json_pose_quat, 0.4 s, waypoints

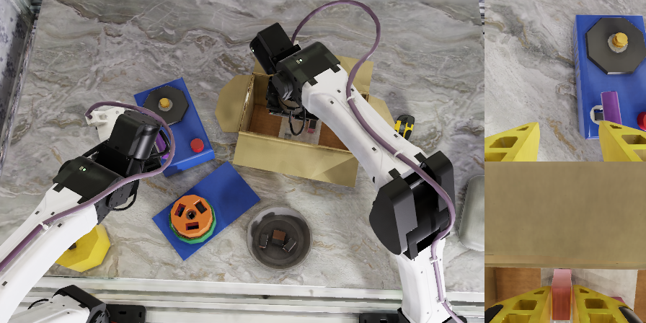R 413 -71 127, 28 -6 -96, -18 -98 1, 13. L 308 232 150, 59 17 -79, 39 -92 9, 40. Camera -3 -5 935, 35 3 -94, 4 -100 -2
{"right": {"position": [0.413, -0.071, 0.127], "rotation": [0.016, 0.986, -0.090, 0.142], "gripper": 0.013}, "left": {"position": [0.308, 0.232, 0.150], "rotation": [0.022, -0.923, -0.202, -0.326], "gripper": 0.040}}

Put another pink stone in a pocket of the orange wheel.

{"right": {"position": [0.411, -0.073, 0.156], "rotation": [0.021, 0.986, -0.089, 0.141], "gripper": 0.000}, "left": {"position": [0.307, 0.210, 0.183], "rotation": [-0.124, -0.939, -0.160, -0.278], "gripper": 0.047}}
